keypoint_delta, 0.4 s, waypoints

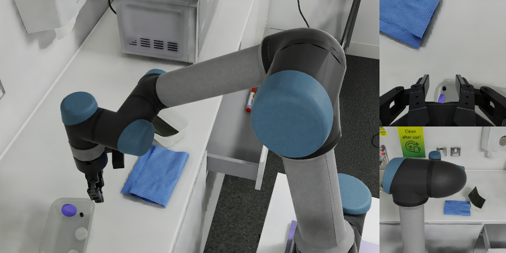R -228 936 675, 0 100 0, 11 -1 -99, 42. Camera 1041, 0 72 69, 100 0 0

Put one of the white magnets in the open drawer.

R451524432509500506493500496
